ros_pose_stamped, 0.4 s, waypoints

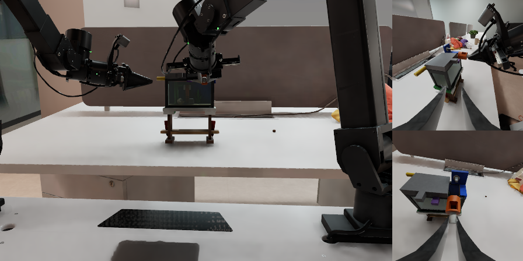R 417 -36 185, 85 1 -53, 6 -100 7, 13. L 420 114 181, 38 -91 -18, -92 -38 -2, 29. Camera -474 -85 264, 97 8 -23, 8 -100 0
right_pose: {position: {x: 0.4174, y: -0.0361, z: 0.1850}, orientation: {x: 0.873, y: 0.043, z: 0.486, w: 0.019}}
right_gripper: {position: 0.0127}
left_pose: {position: {x: 0.4196, y: 0.1138, z: 0.1815}, orientation: {x: 0.634, y: -0.433, z: 0.538, w: 0.348}}
left_gripper: {position: 0.0291}

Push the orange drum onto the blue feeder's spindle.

right_pose: {position: {x: 0.4200, y: -0.0355, z: 0.1990}, orientation: {x: 0.865, y: 0.034, z: 0.501, w: 0.013}}
right_gripper: {position: 0.0000}
left_gripper: {position: 0.0298}
